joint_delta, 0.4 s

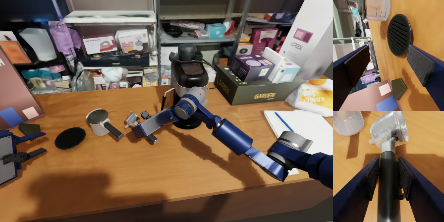R joints -39 97 42 -74 28 69 13, 596 80 50, 50 48 -72, 66 -75 -4, 28. L joints -93 -90 55 -140 -48 95 122, 500 436 90, 82 -34 -46, -42 18 -89, 58. Torso joints 548. Base. Head -2 42. Camera 118 -2 557, 75 -4 -66, -5 -100 0

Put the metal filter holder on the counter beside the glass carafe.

R515515469527480476517485 L500500500500500500500501 E500500
